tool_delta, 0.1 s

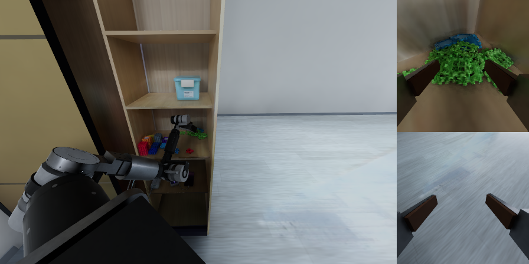R 779 794 118, 49 66 56, 75 0 -66, 74. L -48 533 1001, 39 63 67, 87 0 -50, 67. Base. Head 40 29. Camera 584, 0 48 88, 100 1 0

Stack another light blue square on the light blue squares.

R500500500 L528498534508499493505
